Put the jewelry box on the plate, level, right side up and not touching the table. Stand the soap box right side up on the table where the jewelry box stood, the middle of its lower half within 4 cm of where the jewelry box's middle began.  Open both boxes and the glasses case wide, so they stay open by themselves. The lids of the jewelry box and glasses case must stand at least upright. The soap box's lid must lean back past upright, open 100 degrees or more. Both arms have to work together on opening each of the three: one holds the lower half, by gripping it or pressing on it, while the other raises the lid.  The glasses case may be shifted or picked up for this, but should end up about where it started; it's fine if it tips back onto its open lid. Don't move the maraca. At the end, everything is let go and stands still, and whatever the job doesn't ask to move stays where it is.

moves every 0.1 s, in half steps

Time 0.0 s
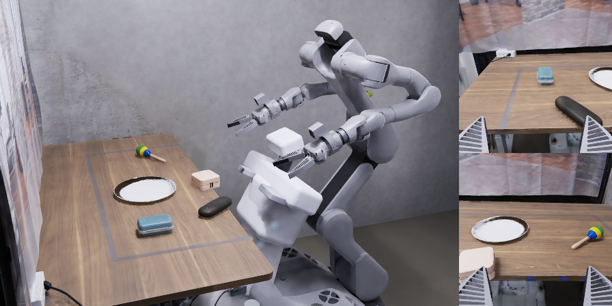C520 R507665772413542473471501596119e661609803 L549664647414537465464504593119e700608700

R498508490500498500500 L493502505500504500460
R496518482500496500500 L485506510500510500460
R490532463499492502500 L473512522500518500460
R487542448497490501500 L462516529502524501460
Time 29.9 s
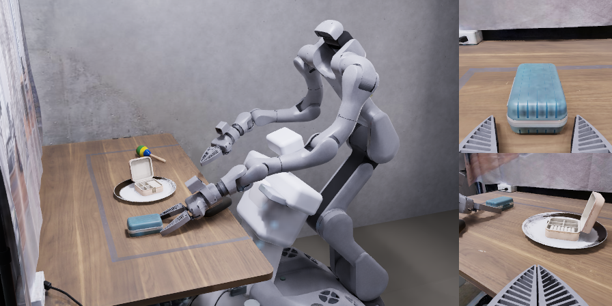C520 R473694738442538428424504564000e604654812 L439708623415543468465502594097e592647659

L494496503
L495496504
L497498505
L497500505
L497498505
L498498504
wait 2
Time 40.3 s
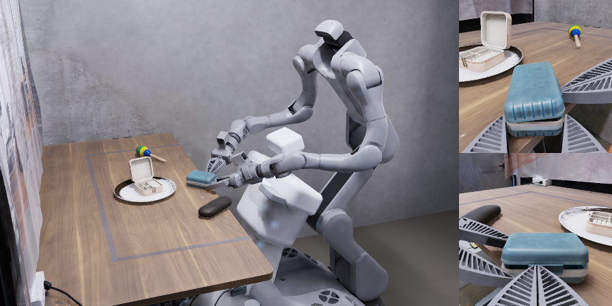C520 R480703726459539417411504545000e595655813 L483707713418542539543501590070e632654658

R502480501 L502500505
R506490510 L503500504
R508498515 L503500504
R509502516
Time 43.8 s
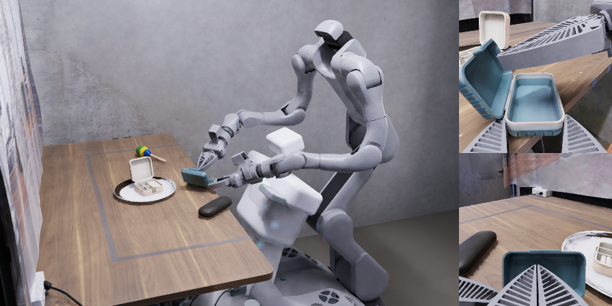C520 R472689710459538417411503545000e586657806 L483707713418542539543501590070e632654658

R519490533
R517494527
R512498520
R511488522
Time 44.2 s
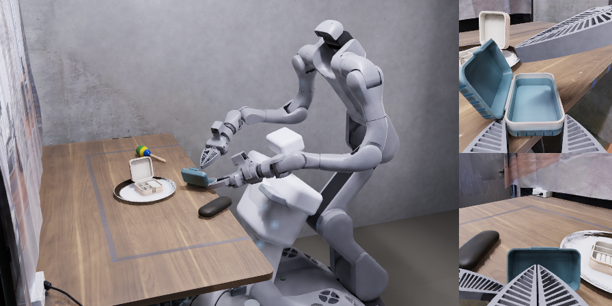C520 R474687715459538417411504545000e588656809 L483707713418542539543501590070e632654658

R514474525
R511484517
R507500508
R503504504
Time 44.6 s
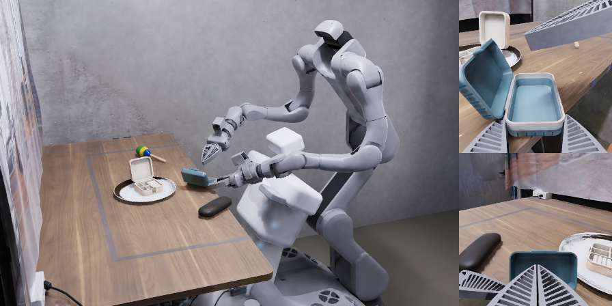C520 R476684717459539417411504545000e590656811 L483707713418542539543501590070e632654658

R501504503
R501502503
hold
hold
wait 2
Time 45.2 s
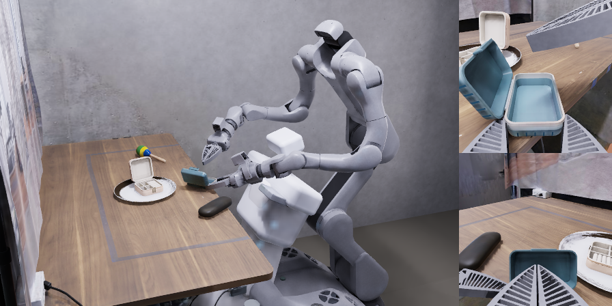C520 R476684717459539417411504545000e590656811 L483707713418542539543501590070e632654658

R500500500500498500540 L500498500500500500514
R500500500500498500540 L502498501500500500511
R497500501500500500540 L505498498500500500510
R496496498500500500540 L507494495
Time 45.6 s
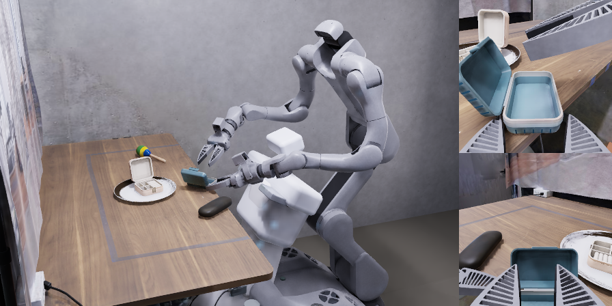C520 R476684717460539417411504545053e589656811 L485708713418542539544501590078e633654658

R498496499500500500540 L518492487
R498498499500500500528 L527490483
R500486500500500500513 L529476484
R500474500 L528460486
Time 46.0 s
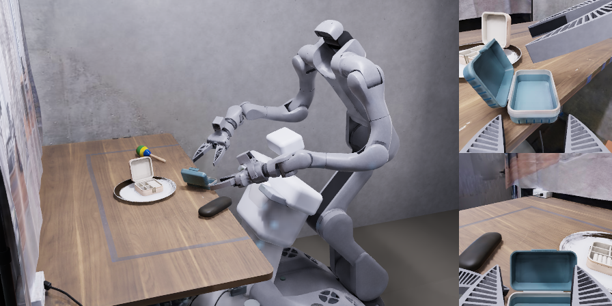C520 R476683717460539417411504545089e589656811 L490705710418542539544501590078e639652656

R505462487505500498500 L534444479
R510456473509502496500 L541436479
R517468455514504491500 L543446466501502503500
R521486443519506490500 L542462455
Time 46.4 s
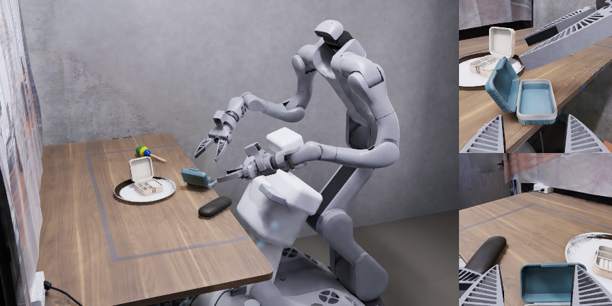C520 R479677711461548421412506547089e584656809 L497694704418542540544501590078e647649652

R513488455515506492500 L531476462501502503500
R510490456515506492500 L524486459503506504500
R514500448519506490500 L522494442503506506500
R515496442519506490500 L522502430502504505500
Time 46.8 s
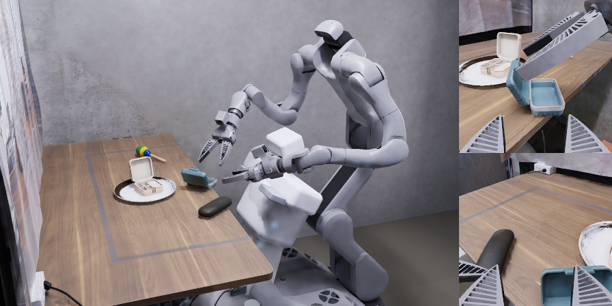C520 R484677702462559429414506551089e575657801 L502691695418539543546500589078e653644649

R511496445512504495500 L524504434502506505500
R504490468511504497500 L513500459
R511500467516506491500e356446541 L512502456503504504500
R509506462527510487500e334434509 L515498442503506506500
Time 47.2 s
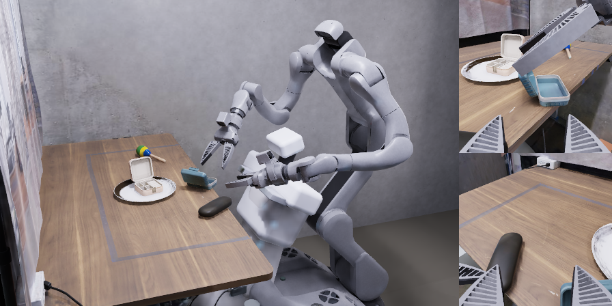C520 R487676691464564432415507552089e564655796 L507692683419535547550499586078e656641645

R508504472524510488500e353438503 L509500453
R510504469530512487500e358434465 L510498456500502504500
R512504461535514485500e363430434 L516498441502504505500
R514502448538514484500e286344497 L517502425503506506500
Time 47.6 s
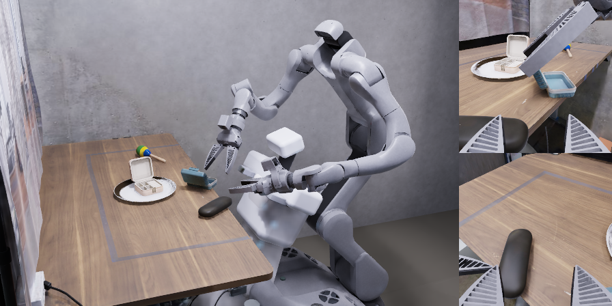C520 R493678681468571437415508553089e547647794 L511693673420533550553499585078e656638642

R505498466532512487500e305346516 L508498452502504505500
R471508496537522490500e297300514 L505494448500502504500
R446510503536528492500e326290482 L512494439502504505500
R445498484532526495500e364302441 L516496424502506508500
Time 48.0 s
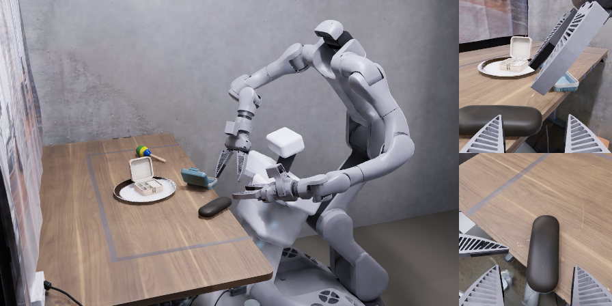C520 R502683673476584452418508556089e522625792 L514694662421530554556499583078e654637639

R438480485520522501500e413352447 L506494451501504507500
R446474469511514506500e457410445 L507498449
R479496466506506501500 L515504447502502505500
R503514470506502497500 L515506442502504505500
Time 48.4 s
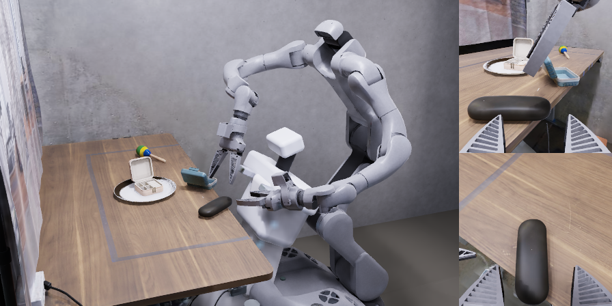C520 R496682668472588462423503563089e512607782 L518696653422527557559499581078e650636636

R506512485e492470473 L504498463e480484473
R503512495e488464489 L503502474e488480476
R491500491 L509514475
R497506494 L509512475
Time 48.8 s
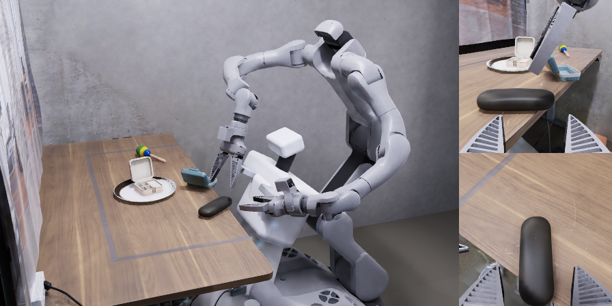C520 R497684667473589464423503563089e511603779 L520698648422526557559499581078e648634633

R499510497e492474494 L507508483
R498510499e489466494 L505504487e490488485
R490494493 L500502491e490484481
R496496495 L500502484
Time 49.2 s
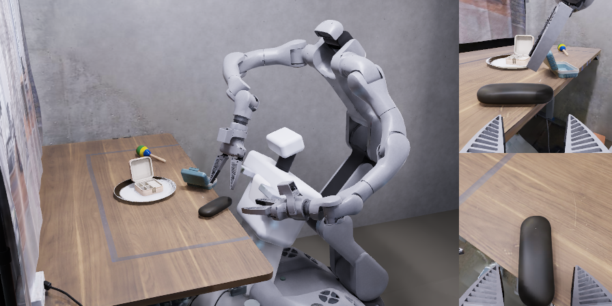C520 R496686667473589464423502563089e510600779 L522700647423526558559499580078e646633631

Re493472492 L499500486
Re490462493 L500500491
R494488494 L501502494
R497492494 L501502494e487488486
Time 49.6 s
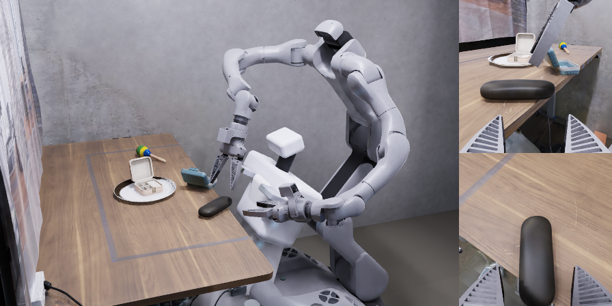C520 R497686667473589463423503564089e509596779 L523702645422527557559500581078e646633631

L498498495e490486485
R500506504e497478494 L496494486
R500504504e497480494 L491492491
R498490495 L492494494
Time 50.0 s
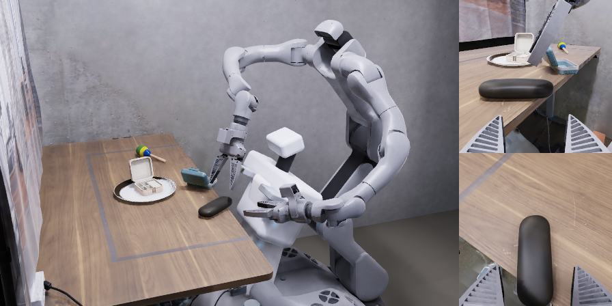C520 R496686667473589464423502564089e509594778 L524702645423526557559500580078e645631629

L494494494
L495496497
L496496498
hold
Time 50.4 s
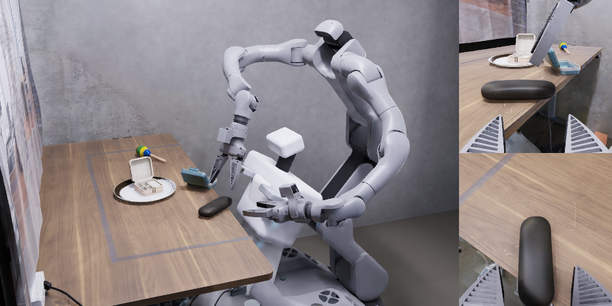C520 R496686667473589464423502564089e509593778 L523702645422526557559500581078e645631629

hold
hold
hold
R495514493
R491526486
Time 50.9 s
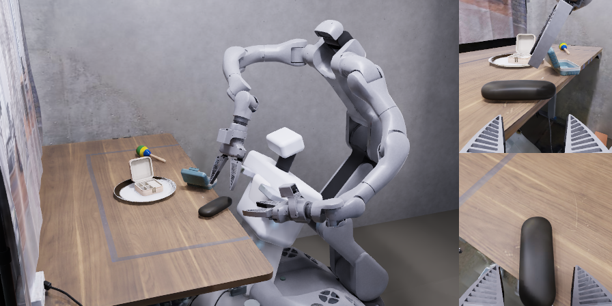C520 R496686666473589463423503563089e509593778 L523702645422526557559500581078e645631629

R485540481503500499500
R486546479e509508466
R491544484502496501500e508506472
R490520488
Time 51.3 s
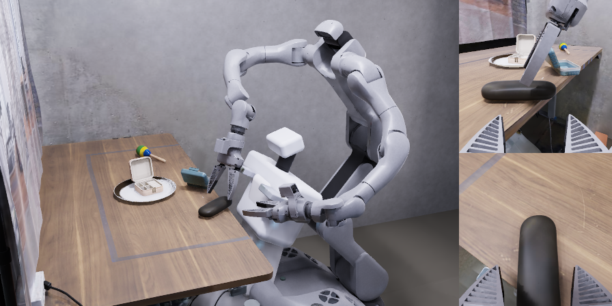C520 R494695662474590464422503563089e510595772 L523701644422526557559500581078e645631629

R490514490
R490520490
R493524492
R496522495
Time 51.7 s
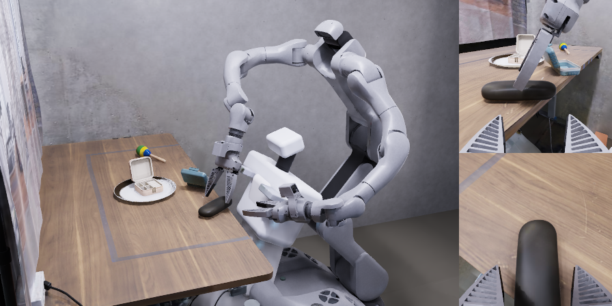C520 R492697660473589463422502563089e511597770 L523701644422526557559500581078e645631629

R496518498
R498516499
R500512500
R500512500
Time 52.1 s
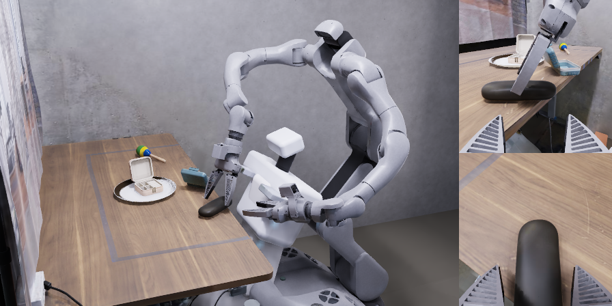C520 R492699659473589463422502563089e512598769 L523701644422526557559500581078e645631629

R498514499e503498490
R496516500e503500490
R494504494
R495500497
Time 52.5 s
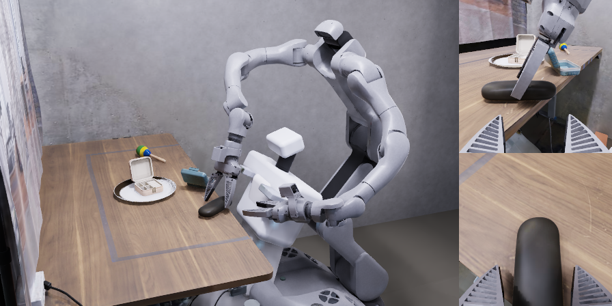C520 R491702659474589464422502563089e512598768 L523701644422526557559500581078e645631629

hold
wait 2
R496502500500502500495 L500500500500500500508
R494502499500502500495 L500500500500500500508
R498502499500502500491
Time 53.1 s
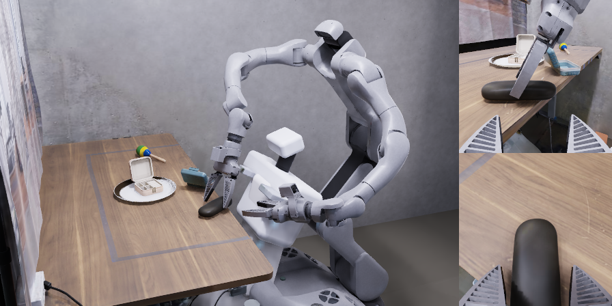C520 R490702659473589464422502563082e512598768 L523701644422526557559500581085e645631629

R501502498500502500491
R503502499500500500491
R502502501500500500491
R502502501500500500491
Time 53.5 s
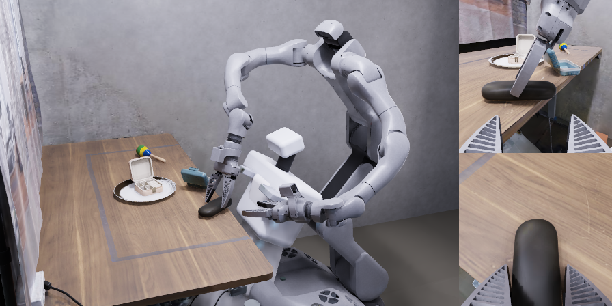C520 R490702659473589464423502563067e512598767 L523701644422526557559500581085e645631629

R502502501500500500491
R500496500500498500491
R499490502500496500491
R503482504500488500493 Le492488489
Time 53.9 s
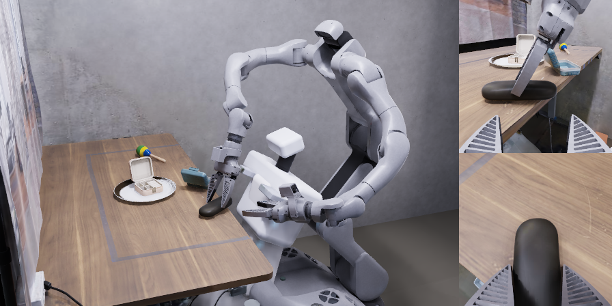C520 R491702659474589464422502563060e512598768 L523701644422526557559500581085e645631629

R502474505502480501495 Le491486486
R499474511502472501495 L502502496
R497478514502468501506
R498484517502466501500 L502504501
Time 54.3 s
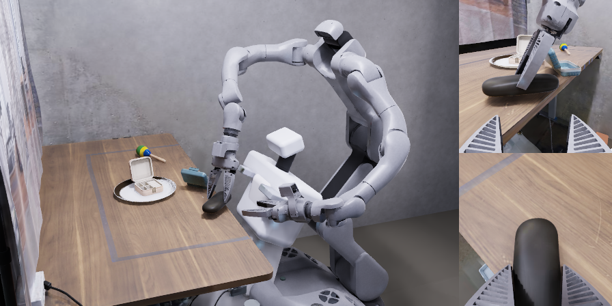C520 R492697660483589459410503544060e510592771 L523701644422526557559500581085e644629628

R500486516501464503500
R499492518502464501500
R500494516502464501500 Le492488489
R496496516502464501500e496494512 Le490488488
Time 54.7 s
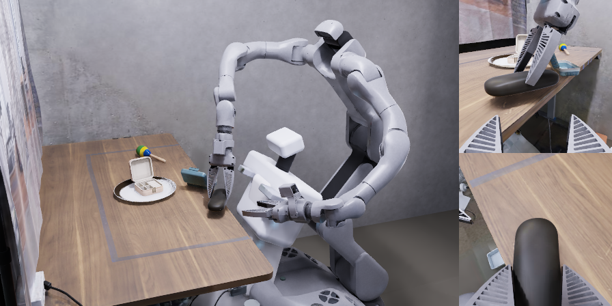C520 R493696663494589455402502518060e508588774 L523702645422526557559500581085e643628627

R498496517502464501500e497496510 L500498496
R501502519502466501500
R502502517500464500500
R498492508499464502500
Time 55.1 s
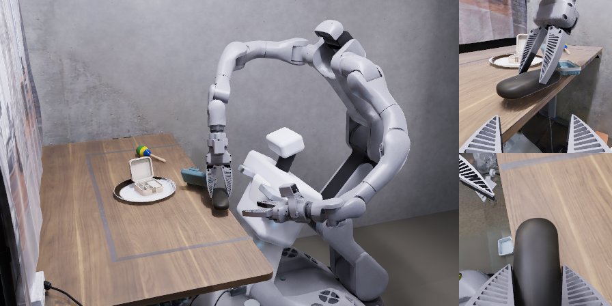C520 R493697667506590456400503492060e508587775 L523702644422526557559500581085e643628626

R498492508499466502500
R501492507499464502500 L494502506500504500500
R498494508500464500500 L490504510500506500500e471498491
R499494506500466500500 L484504512499508502500e459502492
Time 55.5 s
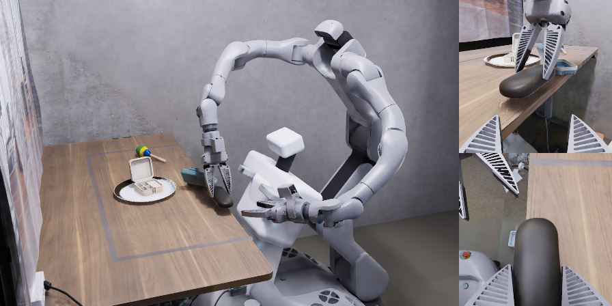C520 R493695669517590459406503466060e508586773 L522703647424526559561500579085e640628626

R500498504499472502500e505518491 L483502507499510502500
R503502506500478500500e504520493 L483500507499508502500
R504504505499488497500 L486500504
R502502505500484500500 L494504508500506500500
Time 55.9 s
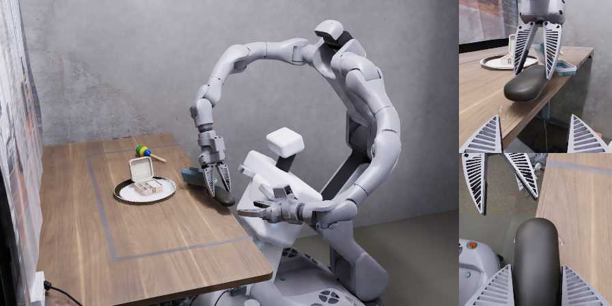C520 R493695670523589461412503453060e509589771 L519703647426525562565500576085e634629625

R504504509502478501500 L497508510500508500500e469498495
R505502507500476500500 L492506507499506502500e470496493
R504504509500474500500 L491496495
R503504511500472500500 L496494495
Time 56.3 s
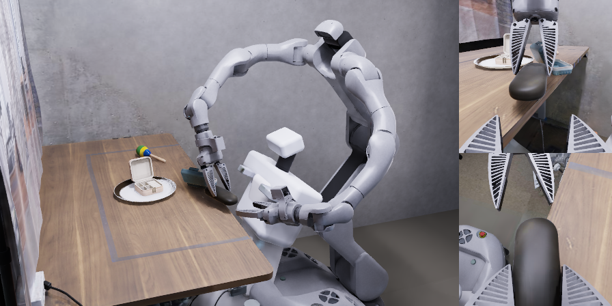C520 R493695672529589466422502438060e511593767 L518704649428525565567501574085e630629624

R505504507500478500500
R504504505500484500500
R504504502500492500500
Le495492493
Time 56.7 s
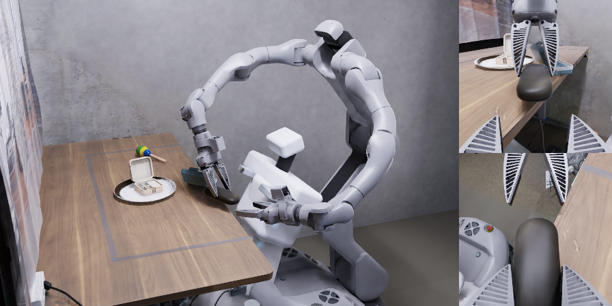C520 R493695672532589469428503431060e513597764 L518704648428525565567501574085e630629624

Le495492493
L497498494
L497498496
hold
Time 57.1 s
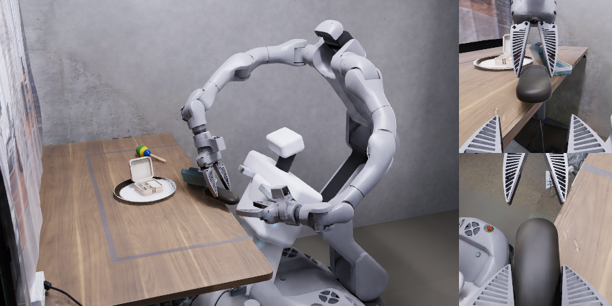C520 R493696672533589469428503431060e513597764 L518703649428525565567501574085e629628624

hold
hold
hold
hold
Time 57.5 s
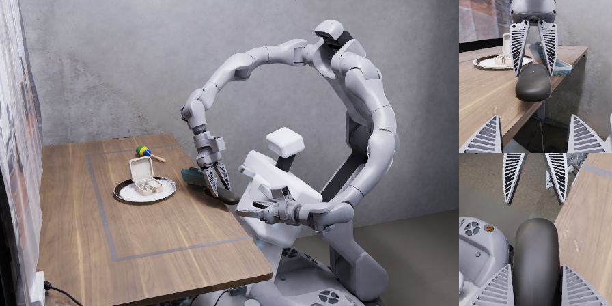C520 R493696672532589469428503431060e513597764 L518704649428525565567501574085e629628624

L488502510
L477502517
L466502534
L463504539499500497500
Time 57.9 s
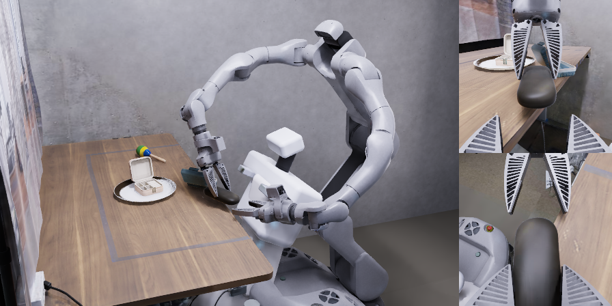C520 R493696672532589469428503431060e513597764 L513704652427525564566501575085e628628624

L467502537
L482502525
L485502519
L484504521
